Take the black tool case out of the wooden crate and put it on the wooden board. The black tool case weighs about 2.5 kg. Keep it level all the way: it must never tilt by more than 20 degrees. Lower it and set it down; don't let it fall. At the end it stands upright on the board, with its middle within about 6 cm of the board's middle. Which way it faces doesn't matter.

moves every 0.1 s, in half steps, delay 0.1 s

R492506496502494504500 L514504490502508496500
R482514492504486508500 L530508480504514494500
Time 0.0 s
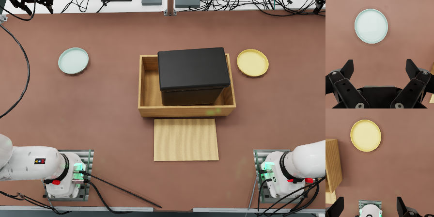C570 R652647395497597475600504504089e643591296 L373661417502600498600499504089e377593298

R468526485508476516500 L555516467506526488500
R454534475512468522500 L575518451508534482500
R460524473510474518500 L561510451508528484500
R459524463510472520500 L563508443510530484500
R455524461512468522500 L567508439512532482500
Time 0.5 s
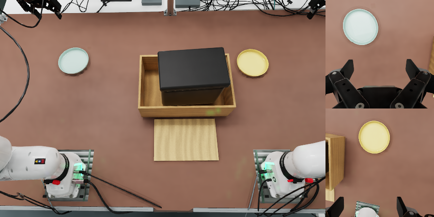C570 R648652394493597477598511517089e643590293 L382665413508600499599492490089e378592294

R459522467512472520500 L561508445510530484500
R457526465512470522487 L567512441512532484487
R453530465514468524487 L573516439512534482487
R458526469512472522487 L563512447512530484487
R457528467512470522486 L567516443512532482486
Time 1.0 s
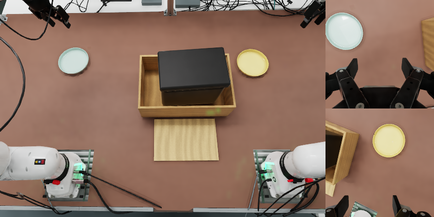C570 R642657391485597480591521536077e642588286 L393668406517599501594484471077e379589286

R453530465514468524487 L571516441512534482487
R456524471512472520487 L561512449510530484488
R456526469514470522487 L567514447512532482486
R453528467514468522487 L571514445512534480488
R458522471514472520488 L561510451512528482488
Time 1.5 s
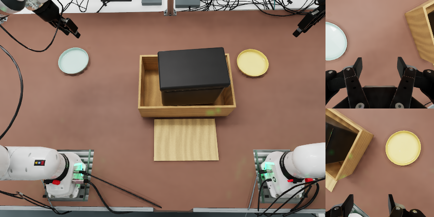C570 R635664387476595482577530556051e642587281 L406673398528596501584476451052e380587279

R456526469514472522487 L565514447512530484487
R454528469514470524488 L571514445514534482487
R460522473512474522488 L563510451512530484488
R458526471514472522486 L567514449512530482486
R456528471514468524487 L569514447514532480487
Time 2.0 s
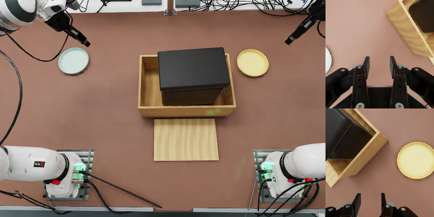C570 R629669384469593482564535569038e642586279 L417677391536593499571472436038e380587275

R460522475514472520487 L559510455512528482487
R460524473514472522486 L563514451512530482486
R456524473514470524487 L569514449514532482488
R462518475512474522487 L561510455512528484488
R460522473514472522487 L567514453514530482487
